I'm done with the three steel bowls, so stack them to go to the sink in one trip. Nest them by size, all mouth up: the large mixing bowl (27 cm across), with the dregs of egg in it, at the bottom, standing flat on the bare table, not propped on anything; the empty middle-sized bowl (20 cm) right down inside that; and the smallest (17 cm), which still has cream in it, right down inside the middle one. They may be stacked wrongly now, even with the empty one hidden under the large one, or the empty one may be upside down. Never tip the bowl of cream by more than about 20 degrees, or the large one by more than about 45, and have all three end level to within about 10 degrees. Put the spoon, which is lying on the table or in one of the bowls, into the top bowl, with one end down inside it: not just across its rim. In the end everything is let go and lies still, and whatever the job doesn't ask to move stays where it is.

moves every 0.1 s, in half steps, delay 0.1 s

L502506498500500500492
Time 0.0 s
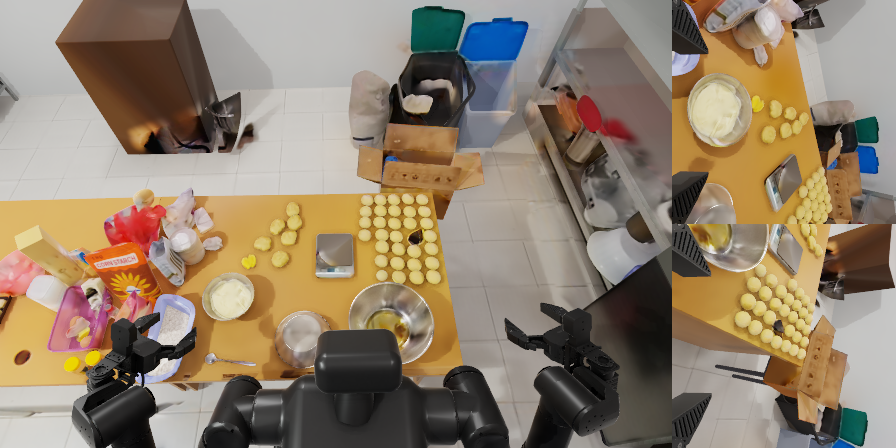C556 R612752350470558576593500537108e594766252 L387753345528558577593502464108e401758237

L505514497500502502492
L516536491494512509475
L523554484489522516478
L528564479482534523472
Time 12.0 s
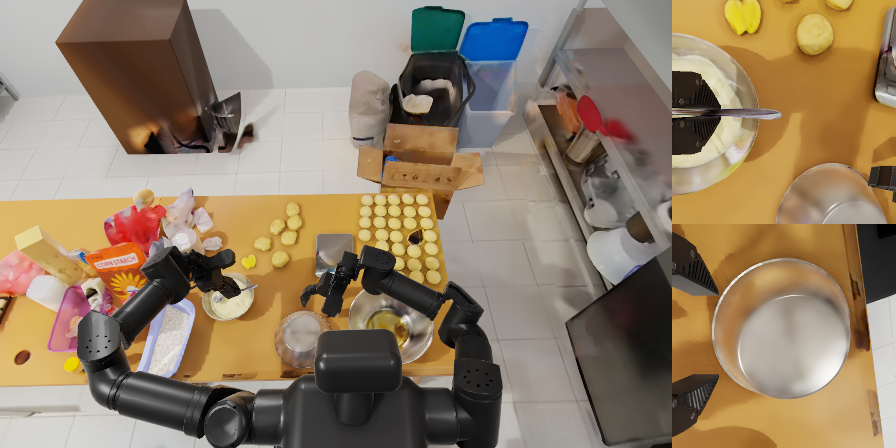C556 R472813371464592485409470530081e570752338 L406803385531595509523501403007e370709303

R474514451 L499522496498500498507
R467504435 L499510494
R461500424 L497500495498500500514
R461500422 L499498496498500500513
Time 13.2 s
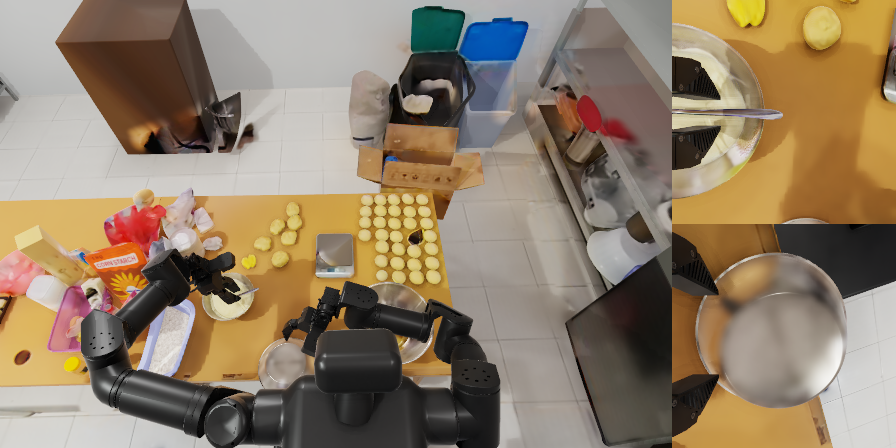C556 R458816345464592485409470530081e567760331 L406807384532594508523500403027e371710304

hold
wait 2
R501492504 L498490500
R505484509 L494482497
R507456516 L486456498
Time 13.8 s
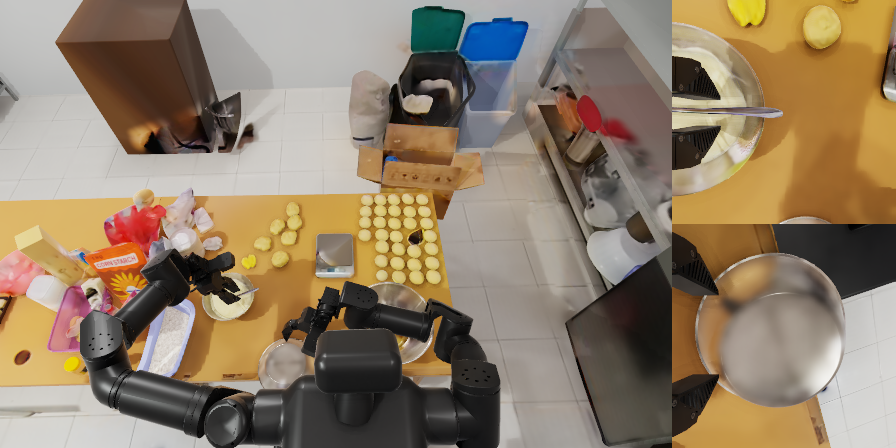C556 R459815345465592485409470530081e567759332 L405805384532595507523500403027e370710303

R507432518 L478434496
R517412521500504502500 L481426493500498498508
R531404520 L487428481500498498508
R565420532499514506500e574468509 L508458455494488489523
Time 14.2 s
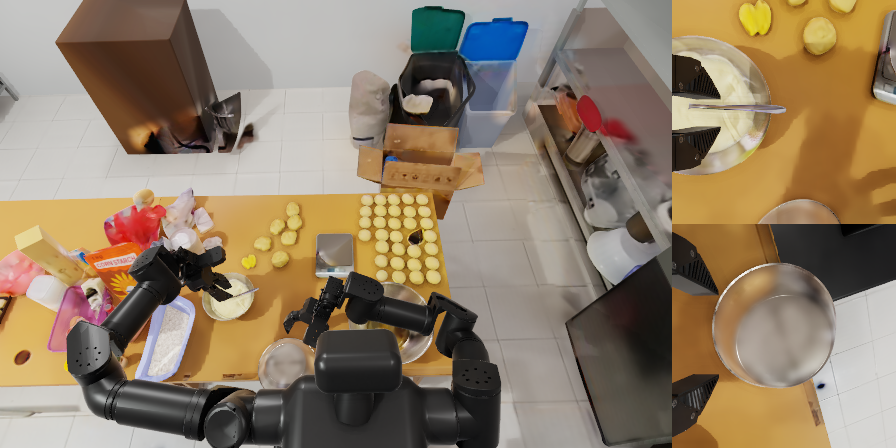C556 R462801347465592484409471531081e571756334 L401793381532595506524498403031e368710297

R596438545498522510500e608470489 L528484434487476479519
R622458556498532512500 L537504419481468472525
R625464553495538515500 L541506420477464468517
R631474550493544515500 L535510427475460467518
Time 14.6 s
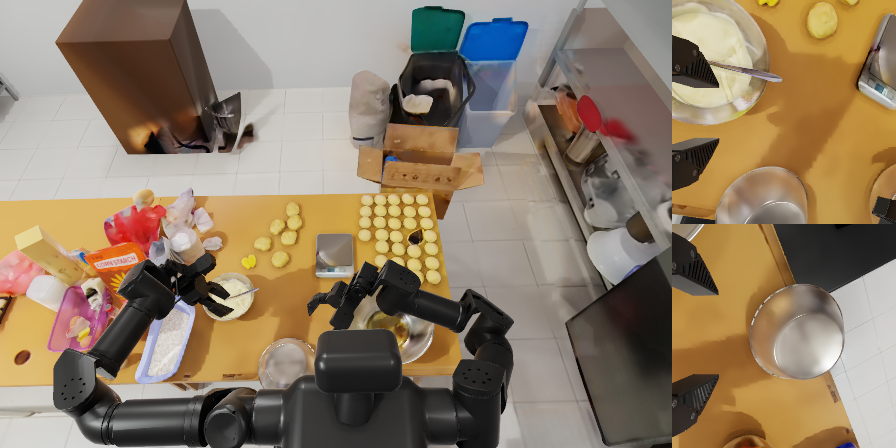C556 R484788357453588489421464550081e593750328 L407790365549587503543479412060e366715282

R631474552493548517500 L532512433475460467512
R633476550491550517500 L530512436475460467513
R635478552491552517500 L527512438473460467509
R635480552491554517500e586440395 L527512440473460467512
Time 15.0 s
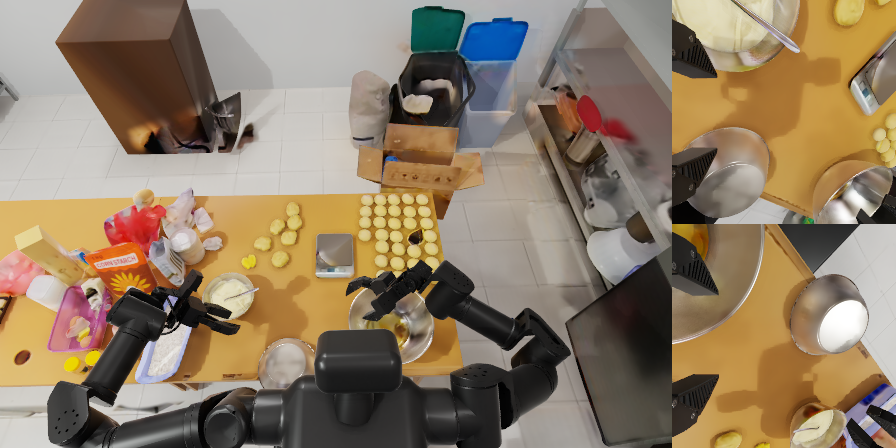C556 R510782368440580503450459576081e616741310 L414792352568573506558452434075e367721269

R638484549491552517500e572426401 L527512440473460467508
R636484546491550517500 L527512440473460467511
R636490545490546512500 L527512442475460467508
R587498528493528505500 L516508464485478481505
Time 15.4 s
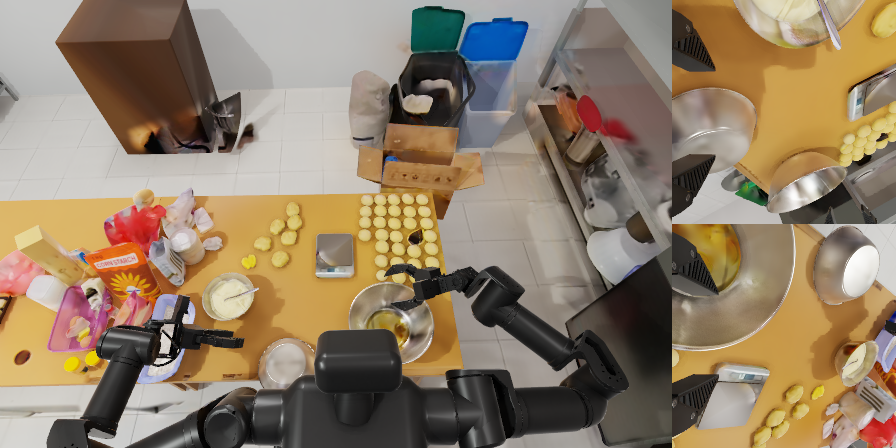C556 R532777377433571520483458589081e629727294 L419794341579559514559430459085e371726257

R571502523494518501500e501522460 L517510462485478481508
R558498516495516505500e494588444 L515504474488482486506
R599488538496532513500e487594425 L518512458483476481505
R620482546496532511500 L528508446479466470508
